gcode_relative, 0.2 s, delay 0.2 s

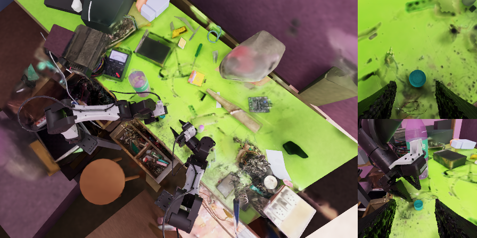R 323 -83 443, 22 96 -19, 96 -25 -14, 52. L 332 31 354, 42 -38 -82, -67 -74 1, 52. Camera 198 -189 1506, 15 11 -98, 58 -82 0

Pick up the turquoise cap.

T1 G91 G1 X-3.6 Y0.4 Z-0.9 A1.1 B-1.8 C1.6 S51.7
T2 G91 G1 X0.1 Y-0.2 Z0.4 A0.0 B0.0 C0.0 S52.0
